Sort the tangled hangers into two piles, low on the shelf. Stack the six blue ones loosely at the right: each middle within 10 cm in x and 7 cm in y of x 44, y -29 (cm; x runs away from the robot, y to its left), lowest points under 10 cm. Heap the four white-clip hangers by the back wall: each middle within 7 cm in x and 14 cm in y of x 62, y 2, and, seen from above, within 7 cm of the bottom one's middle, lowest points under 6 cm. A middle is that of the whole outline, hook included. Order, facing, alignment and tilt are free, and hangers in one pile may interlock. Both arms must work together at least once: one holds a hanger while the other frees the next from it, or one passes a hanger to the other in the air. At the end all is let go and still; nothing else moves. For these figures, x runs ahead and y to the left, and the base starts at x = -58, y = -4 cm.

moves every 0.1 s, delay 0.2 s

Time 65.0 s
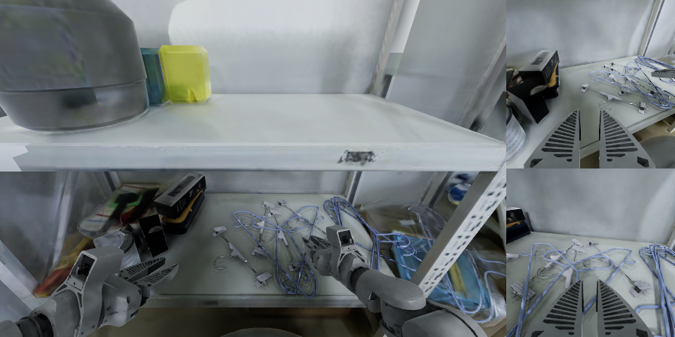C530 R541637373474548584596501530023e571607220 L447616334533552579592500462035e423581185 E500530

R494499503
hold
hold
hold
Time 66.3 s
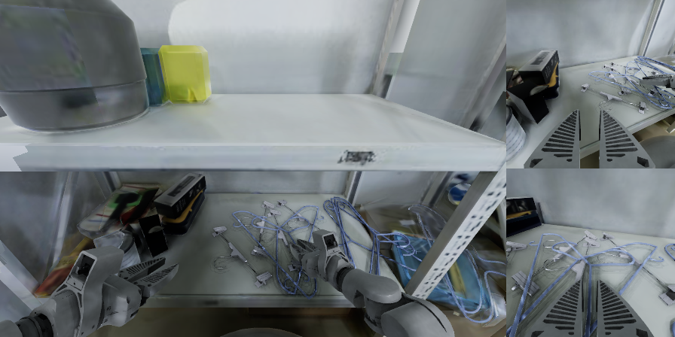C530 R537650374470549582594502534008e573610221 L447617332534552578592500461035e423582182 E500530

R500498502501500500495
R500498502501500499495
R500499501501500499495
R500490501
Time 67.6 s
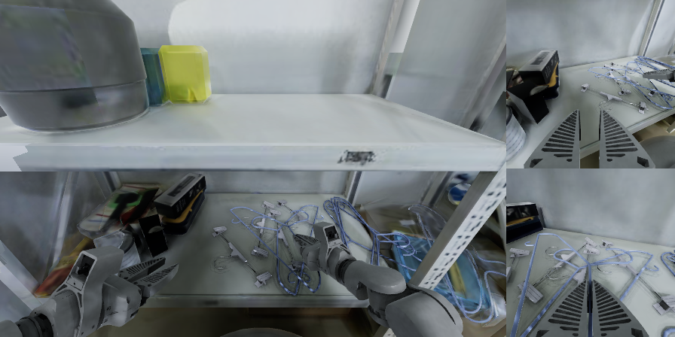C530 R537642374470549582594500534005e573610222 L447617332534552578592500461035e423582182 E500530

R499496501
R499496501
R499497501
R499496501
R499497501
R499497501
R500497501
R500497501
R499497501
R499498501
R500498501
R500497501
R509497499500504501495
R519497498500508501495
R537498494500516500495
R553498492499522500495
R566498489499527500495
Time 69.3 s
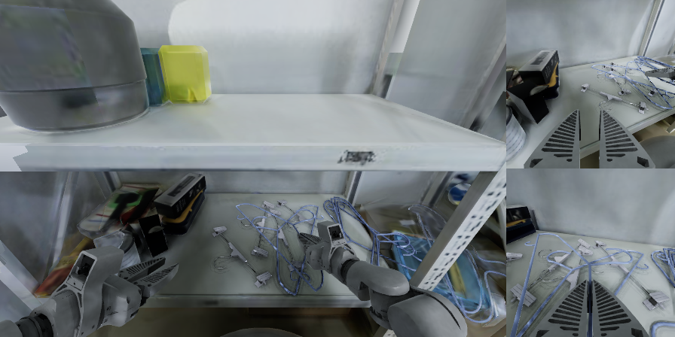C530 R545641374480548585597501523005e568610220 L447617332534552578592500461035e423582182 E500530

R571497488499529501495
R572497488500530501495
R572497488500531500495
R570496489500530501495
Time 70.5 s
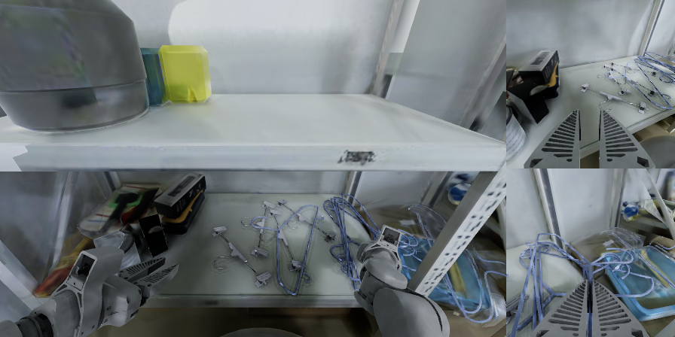C530 R606643365551550570580501440005e541608226 L447617332534552578592500461035e423582182 E500530

R499505500499500500521e511503497
R499502500500500500517e511503497
hold
hold
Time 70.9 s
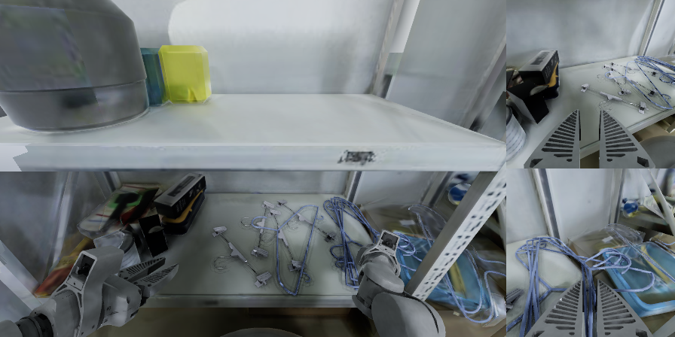C530 R606646364552551569580501440023e543609225 L447617332534552578592500461035e423582182 E500530

hold
hold
hold
hold
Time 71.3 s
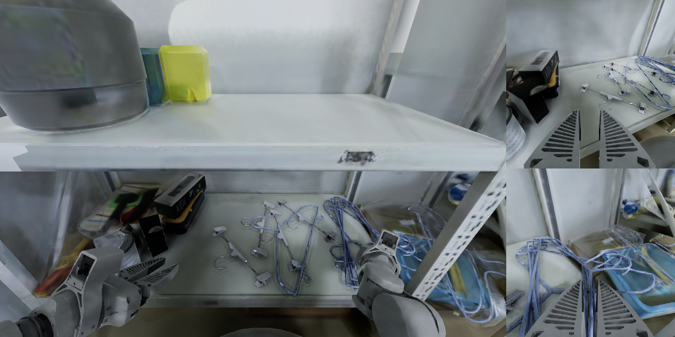C530 R606646365551550569580501440023e544609225 L447617332534552578592500461035e423582182 E500530

hold
R499491498
R497481497
R491478500500499500500
R486480504
R476487512501497500500
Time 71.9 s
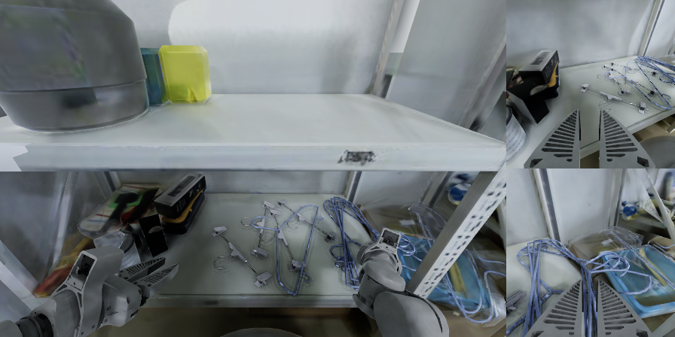C530 R605642364552551569580500440023e543609225 L447617332534552578592500461035e423582182 E500530

R469493517502495500500e499500505
R459499523501494499500
R451500528501494499500
R447500532501493499500
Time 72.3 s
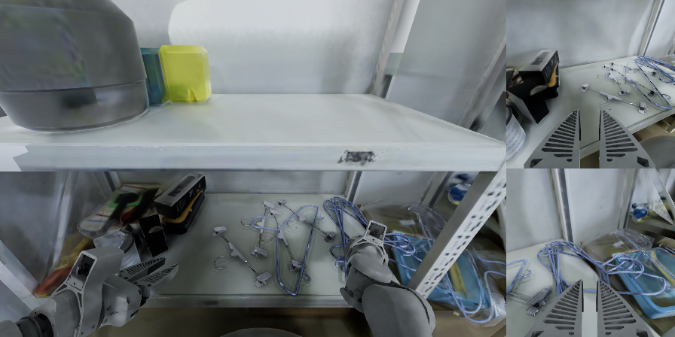C530 R591640369547550573584501446023e541608227 L447617332534552578592500461035e423582182 E500530

R448500532501493499500
R449499531501493499500
R450498530502494500500
R463498523502496500500
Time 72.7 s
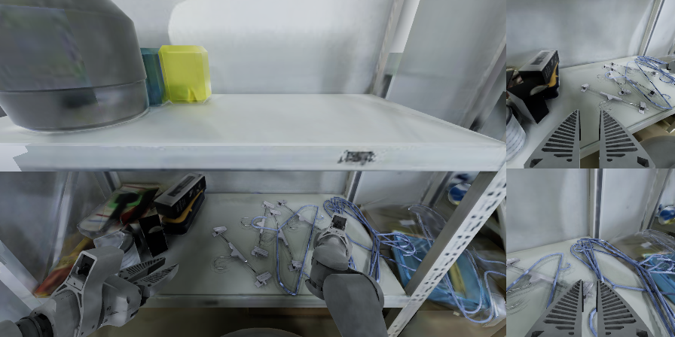C530 R568641381539550578589500455023e538608233 L447617332534552578592500461035e423582182 E500530

R475498517501497500500
R490497509
R497496505
R500497502
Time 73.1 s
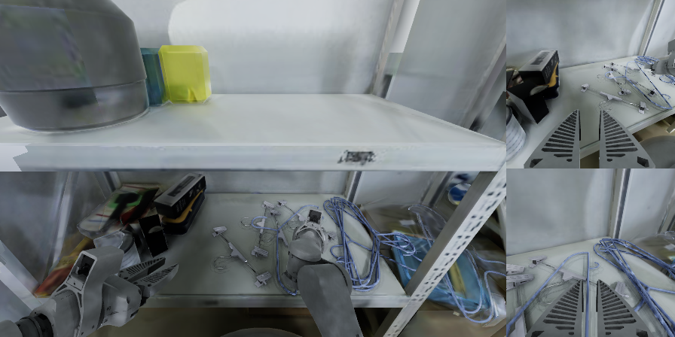C530 R557642388535549580592501460023e536608237 L447617332534552578592500461035e423582182 E500530

R501497502
R501497501
R501497501
R501497501
R501497501
R501497501
R501497501
R500498501
hold
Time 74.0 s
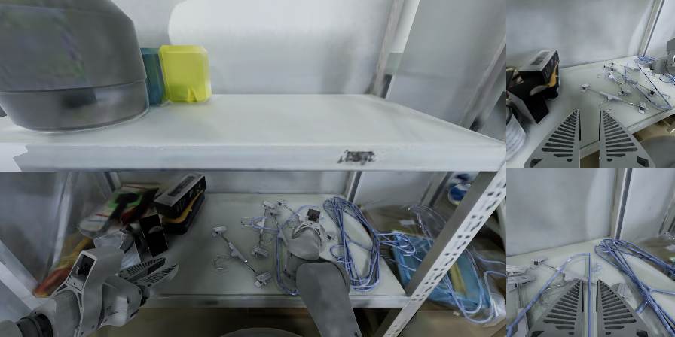C530 R557641388535549580591501460023e536608238 L447617332534552578592500461035e423582182 E500530

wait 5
R502508503
R503517505
R503522506
R504522505
R503516504
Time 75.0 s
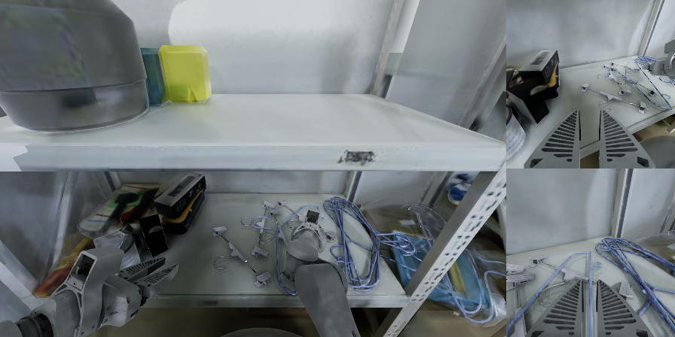C530 R557646390535549580591501460023e537608238 L447617332534552578592500461035e423582182 E500530

R503512503
R502507502500500500476
R502503501500500500476
R502501501500500500492
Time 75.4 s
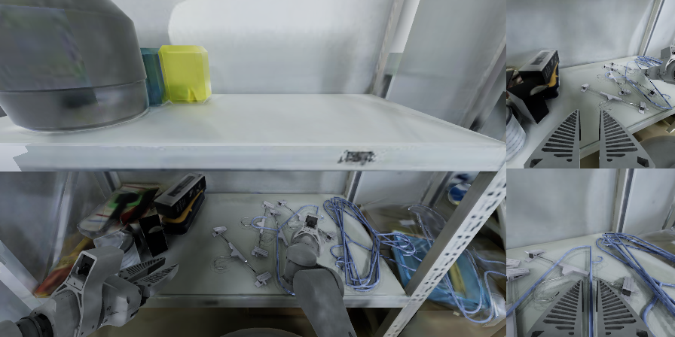C530 R558650391535549580591500460008e537608239 L447617332534552578592500461035e423582182 E500530

R502501500
R501502500
R501502500
R500494502
R499487504
R500475504
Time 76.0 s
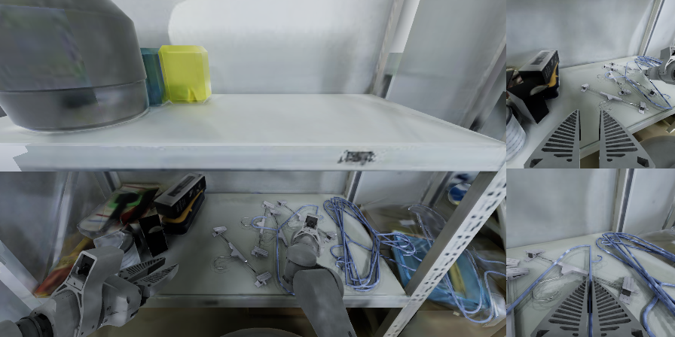C530 R558650391535549580592500460004e537608240 L447617332534552578592500461035e423582182 E500530

R500467502
R499478501
R499491501
hold
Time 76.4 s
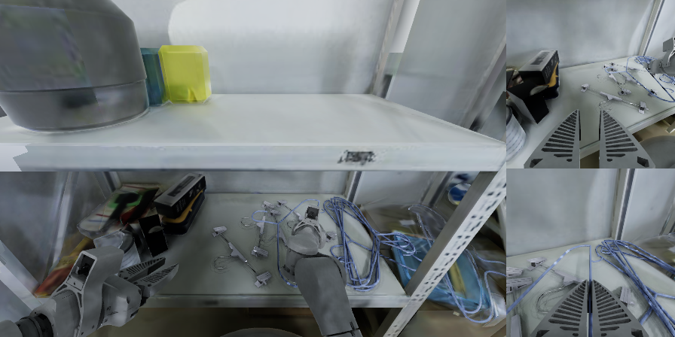C530 R558641392535549580591500460004e536608241 L447617332534552578592500461035e423582182 E500530

hold
hold
hold
hold
hold
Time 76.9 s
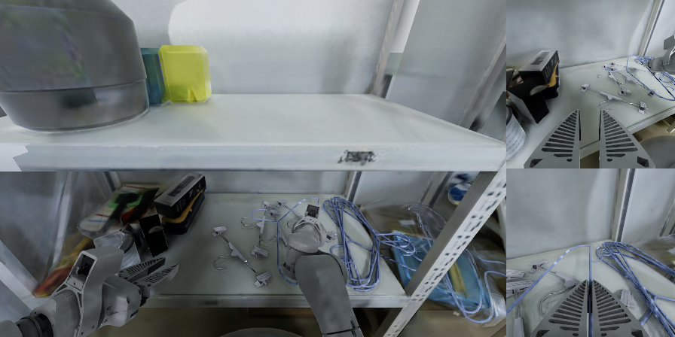C530 R558641392535548580591500460004e536608242 L447617332534552578592500461035e423582182 E500530

hold
R510500499500501500496
R521500498
R542500497500504500496
R556501495499505500496
R563500494499506500496
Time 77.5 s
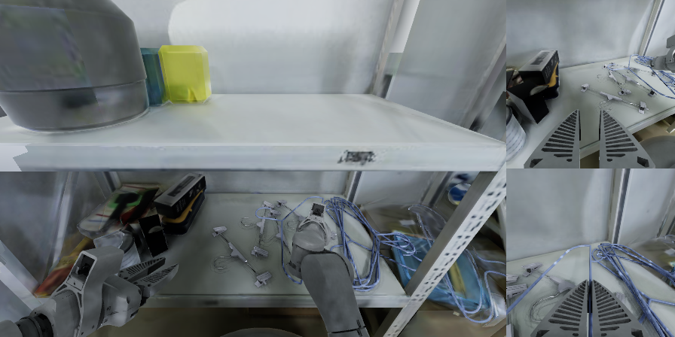C530 R566640391538548579590501457004e538608242 L447617332534552578592500461035e423582182 E500530

R564499493500506499496
R565498494500506499496
R565498494499505500496
R563497496500505500496
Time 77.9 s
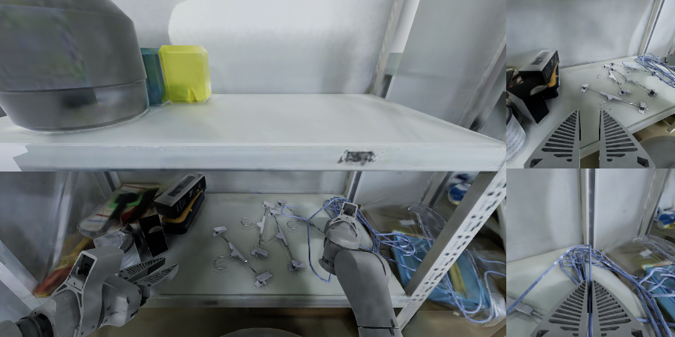C530 R593640389545549575586500448004e544610245 L447617332534552578592500461035e423582182 E500530

R562496497500505499496
R547501498500504499496
R533507498499503500496
R516514499
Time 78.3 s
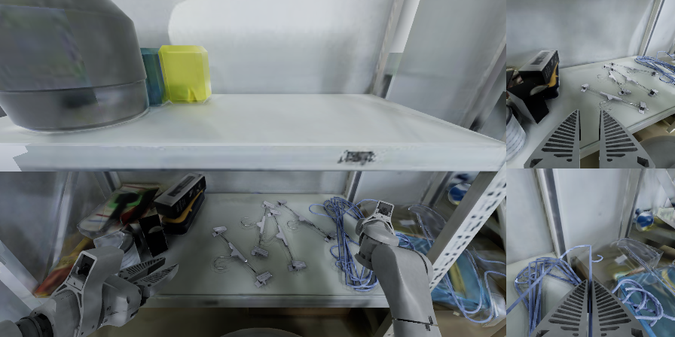C530 R617638387551549571582499442004e550611248 L447617332534552578592500461035e423582182 E500530

R507518501
R502518500
R502516498
R501510499500500499522
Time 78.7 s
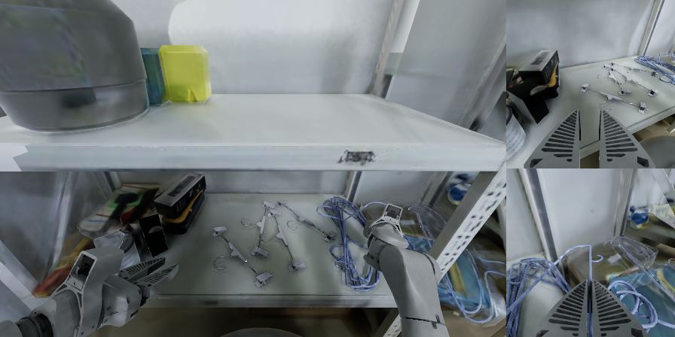C530 R621643387551549570581500441004e553611249 L447617332534552578592500461035e423582182 E500530

R501506499500500499522
R501504499499500499517
R501504498
R501504498
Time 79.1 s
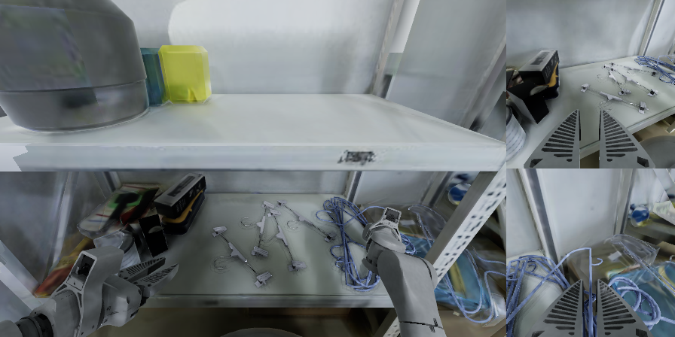C530 R621645387551549571581501441024e553612248 L447617332534552578592500461035e423582182 E500530

R501504498
R501504498
R501504499
R501503499
hold
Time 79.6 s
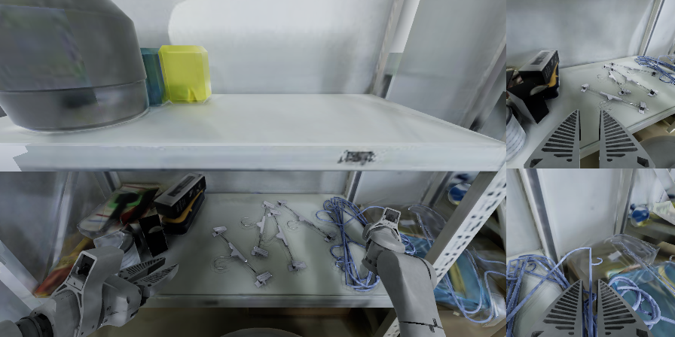C530 R621646387551549570581500441024e553612248 L447617332534552578592500461035e423582182 E500530

hold
hold
R498489498 L505503510500499501485
R496478496500499500500 L509506520500499502485
R487473497501494501500 L517510539501499503494
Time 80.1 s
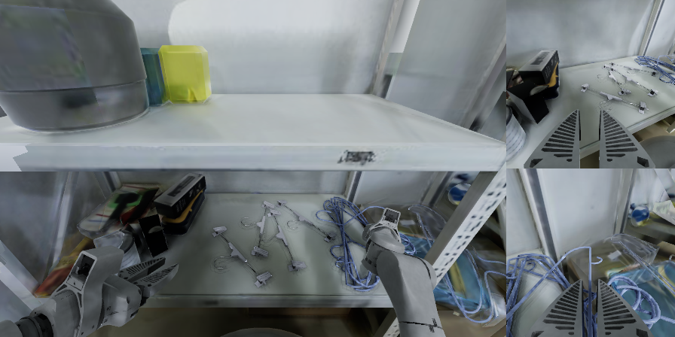C530 R621645386552550570581499441024e553612248 L448618333533552578592499461026e421585186 E500530

R479476497501490501500 L524514553502498504500
R468480493500482501500 L528514560503497506500
R457482490500475501500 L530513561504497507500
R450482480499471500500 L532511561504496508500
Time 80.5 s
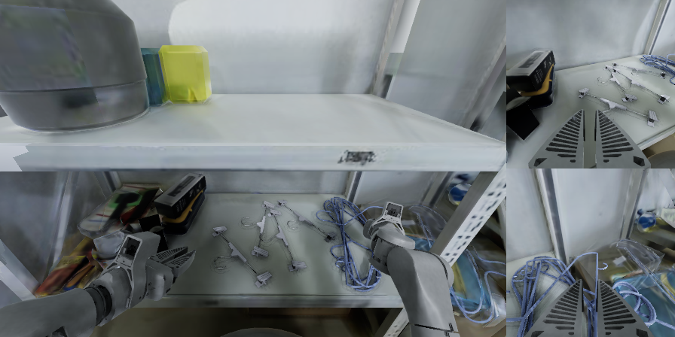C530 R612636385540550577589501454024e558612243 L459624350529553580593504463019e418597206 E500530

R446481473499468499500 L533511559504496508500
R444481463499467499500 L536510558504495509500
R444482456499468499500 L539510557504495509500
R448486453499471499500 L542508555504495508500
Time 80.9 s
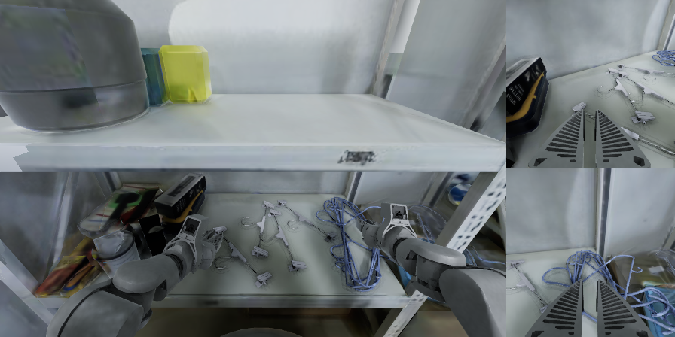C530 R591628376503550587600501496024e575610228 L475631372519552583593517469019e425607233 E500530

R452486453499474499500 L544508555504495509500
R464490464499481499500 L548507554503495509500
R474493475499487500500 L549506552503495509500
R486495487500494500500 L548504547503495508500
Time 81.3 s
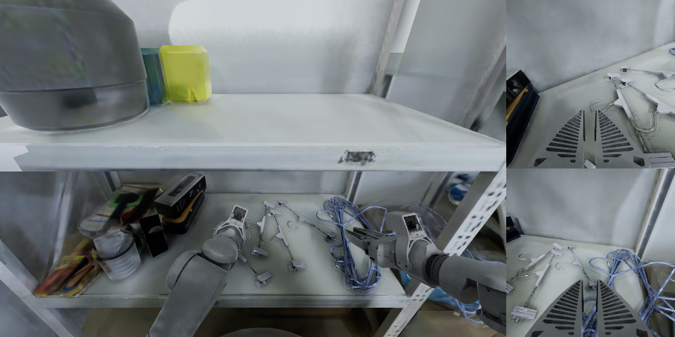C530 R573623359474552582595500530024e590602214 L492638392506551586592530476019e442610256 E500530

R493496495 L548504543502496507500
R496496499 L539501533501497505500
R497496501 L531498525501498504500
R497496501 L517497513e511488518
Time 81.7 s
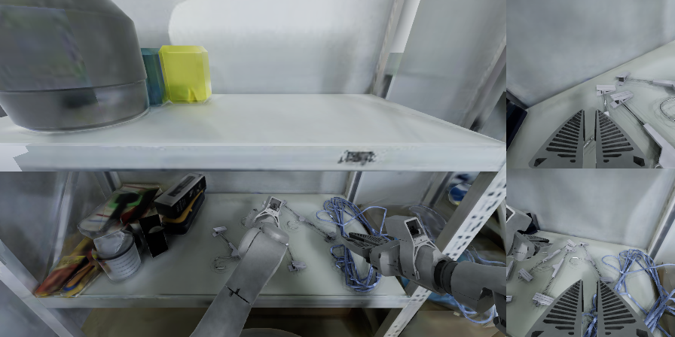C530 R570623356470552580594500534024e593600210 L509641408495549587590541482019e460605272 E500530

R497496500 L507496506e500495509
R497497500 L500497502
R497496500
R497497500
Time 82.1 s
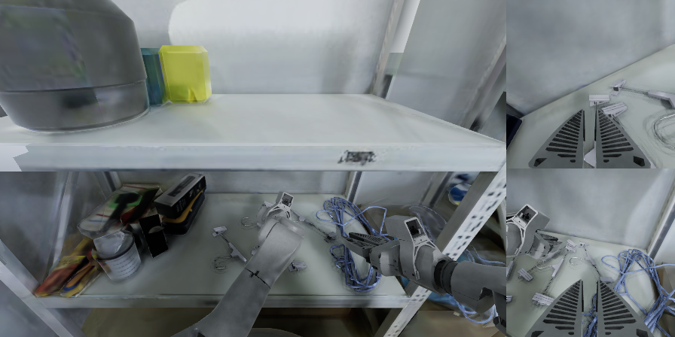C530 R571623356470552580594500534024e593600210 L513641411493548587589543483019e465601278 E500530

R497497500
R497497500
R498497500
R497497501
R497497501
R498497500
R498496501
R498496501
R498496501 L500509504
R498496501 L500519507
R498497501 L499523507
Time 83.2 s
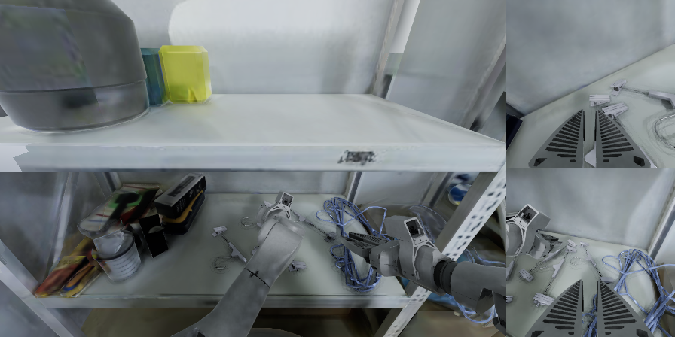C530 R570623356470552580594501535024e593600210 L513641412494548587589543483019e465601278 E500530

R499497500 L499522506
R498497500 L499517505e492497508
R498497501 L500512504e491497509
R498496501 L497505505501500500481
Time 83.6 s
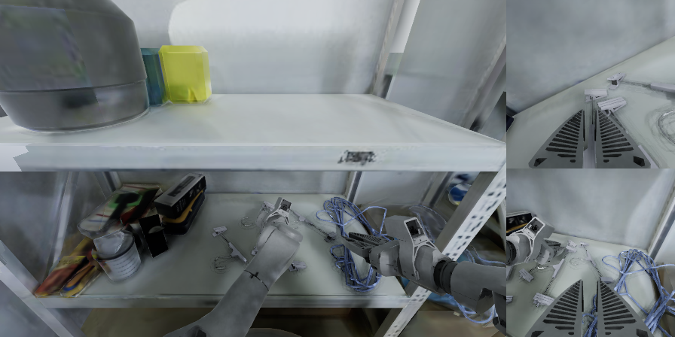C530 R570623356470552580594501535024e593600210 L513650413494549587589542483019e464600280 E500530

R498496501 L498504502501500500481
R498497500 L500503500
R498497500 L500502499
R498496501 L497500503
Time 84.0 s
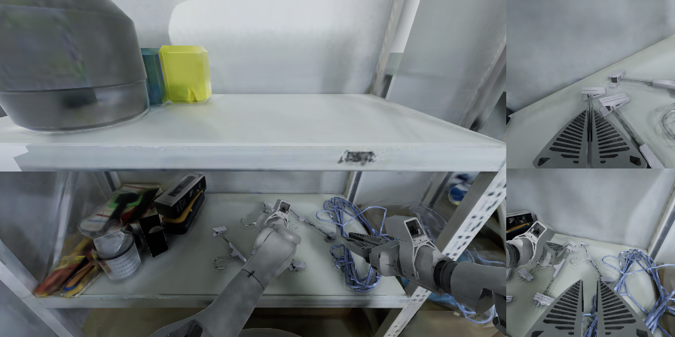C530 R570623356470552580594501535024e593600210 L513651415494548588589542484005e462600282 E500530

R498496501 L493497506
R498497500 L494483505
R498497500 L498469502e494496509
R498496501 L500465501e495495510
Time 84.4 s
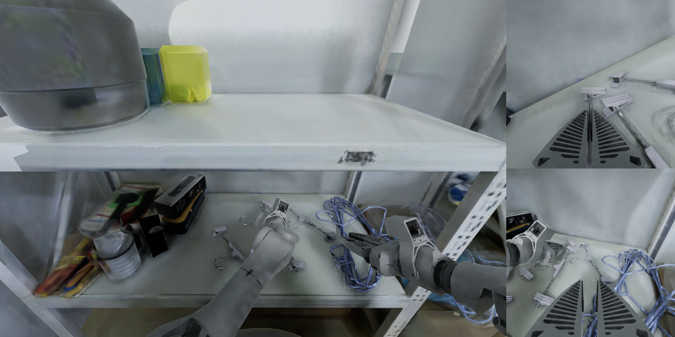C530 R570623356470552580594501535024e593600210 L511649416494548587589542483005e461599283 E500530

R498496501 L497466503
R498497500 L498481502
R498497500 L500494500
R498496501
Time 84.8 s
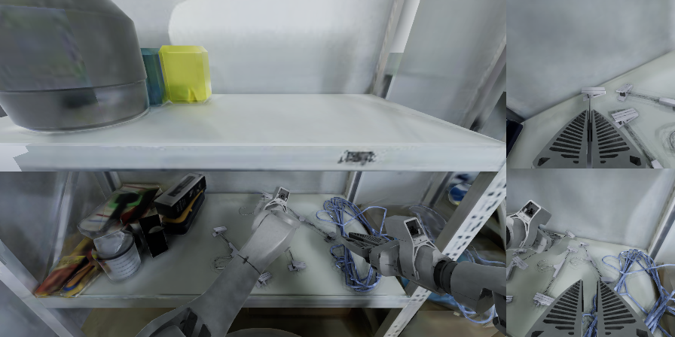C530 R570623356470552580594501535024e593600210 L511637417494548588589543483005e459598285 E500530

R498496501
R498497500
R499497500
R498496501
R498496501
R498497500
R498497501
R498496501
R498496500
R498497501
R498497501 L499500505500505500496
R498496500 L497501510500510500496
R498497500 L491502518500519500496
R498497501 L488502524501525500496
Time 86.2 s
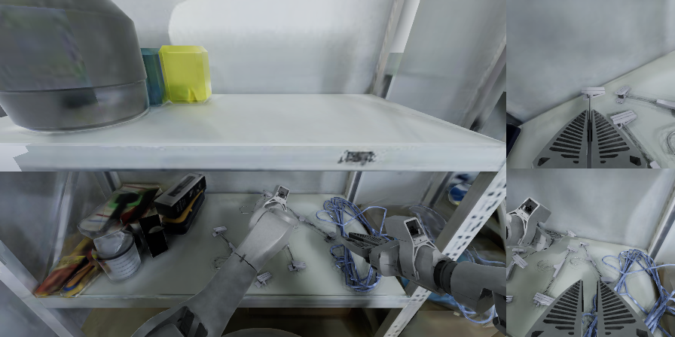C530 R570623356470552580594501535024e593600210 L512638418500549587588541477004e452597287 E500530

R498496501 L480499530502527501496
R498496501 L479499530502528502496
R498497501 L477499529502527502496
R499497500 L477498527502525501496
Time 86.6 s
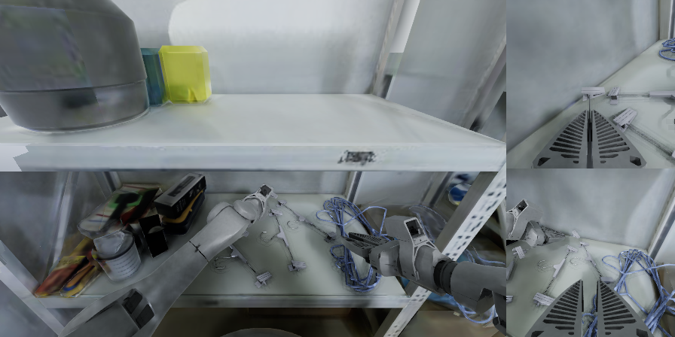C530 R570623356470552580594500535024e593600210 L511641426535549580573539444004e431590293 E500530

R498497500 L480497524502521501496
R498497501 L483496521501518500496
R498496501 L488501517501514500497
R498496501 L492504514502510500497
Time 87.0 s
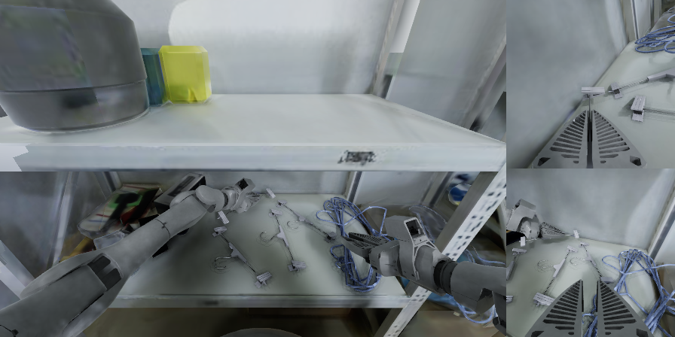C530 R570623356470552580594500535024e593600210 L506643433558550564551540423004e422577302 E500530

R498497501 L498512508501506500497
R499497500 L499517504
R498497500 L501515501
R498497501 L502511500
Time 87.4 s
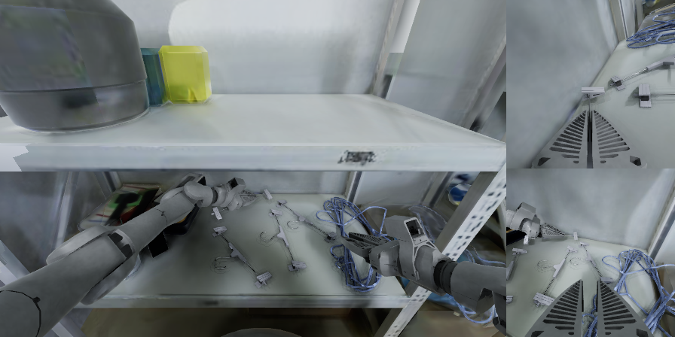C530 R569621360469552580593500536024e594598214 L501646439563549560545540420004e428568311 E500530

R498497501 L501505501501501500517
R498497501 L501502501501501501517
R498497500 L501499500501501501514e500501500
R498497500
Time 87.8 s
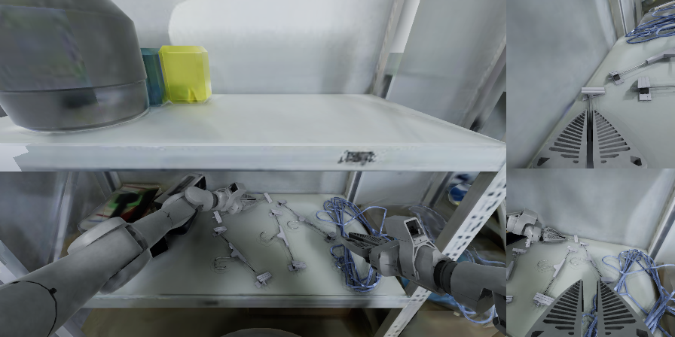C530 R569621360469552580593500536024e594598214 L502649440564549560545540420018e433567313 E500530

R499497501 L500503498
R499497501 L500503499
R498497500 L499502499
R498497500
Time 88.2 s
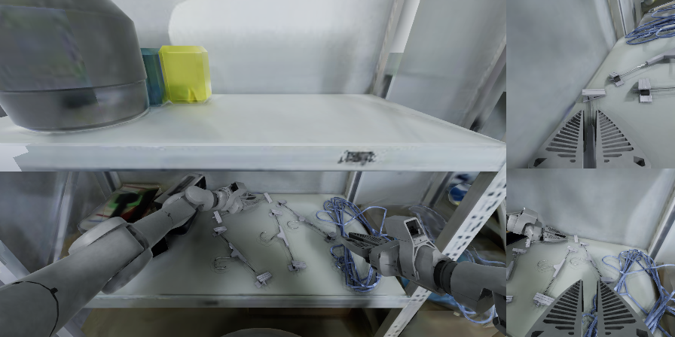C530 R569621360469552580593500536024e594598214 L502649440564549560545540420020e433567313 E500530

R499497501
R499497501 L498502499
R498497500 L498502499
R498497500 L499502500
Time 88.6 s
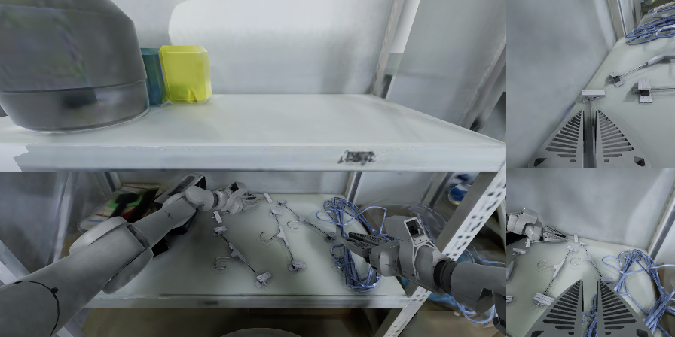C530 R569621360469552580593500536024e594598214 L502649440564548560544541420020e433567314 E500530

R499497500 L499502500
R499497501
R498497501
R498497500
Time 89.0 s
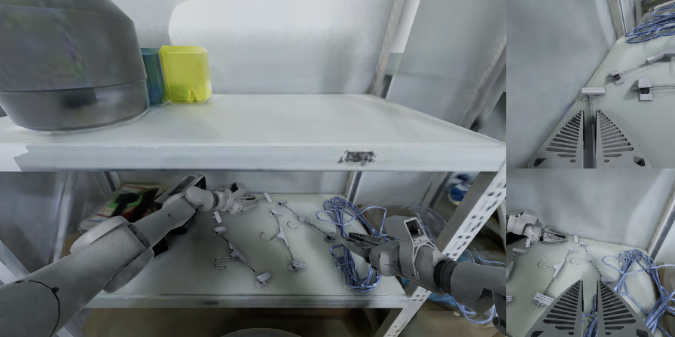C530 R569621360469552580593500536024e594598214 L502649440564549560545540420020e432567313 E500530

R499497500 L500491497
R499497500 L500483495
R498497501 L497479492
R498497501 L497477491499499499500
R499497500 L502481492497498497520
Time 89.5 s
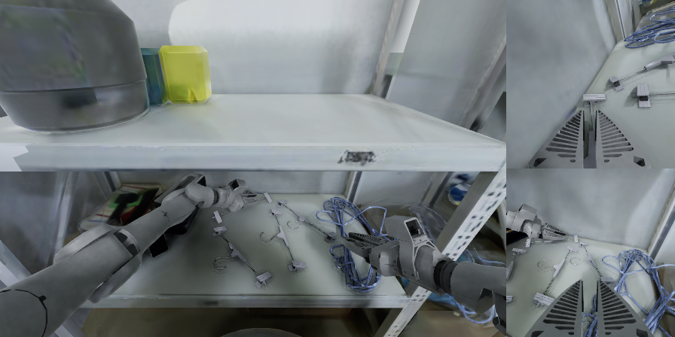C530 R570623356470552580594500535024e593600210 L505644435565548559542541419020e427571308 E500530

R499497500 L508489493495497496520
R498497500 L523496493491495492511
R498497501 L535500493487493489500
R498497501 L548504492484492486500
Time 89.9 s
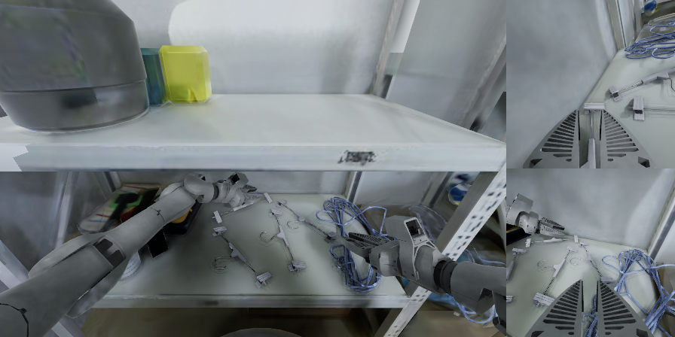C530 R569621360469552580593500536024e594598214 L506637436564548559549533420039e423572307 E500530

R499497500 L553505491483492484500
R499497500 L542506492486494488500
R498497500 L529505494490496492500
R498497501 L514502498495498496500
